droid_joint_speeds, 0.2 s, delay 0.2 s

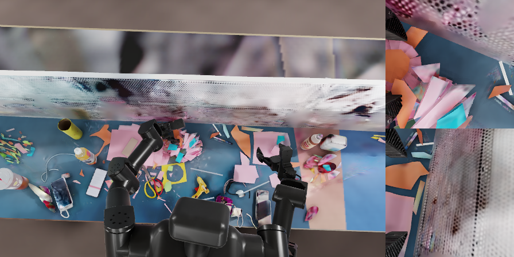R joints 11 -15 -17 -118 -1 47 33, 474 -340 219, 78 22 -59, 27 -96 0, 105. L joints -44 20 -56 -49 -3 24 -43, 549 152 52, 24 -34 -91, -93 -35 -11, 77. Camera 73 27 1489, 34 2 -94, 9 -100 1

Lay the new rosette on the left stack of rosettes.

[0.00, 0.00, 0.00, 0.00, 0.00, 0.00, 0.00, 0.00, 0.01, 0.01, 0.00, -0.02, 0.00, 0.02, 0.00, 0.07]
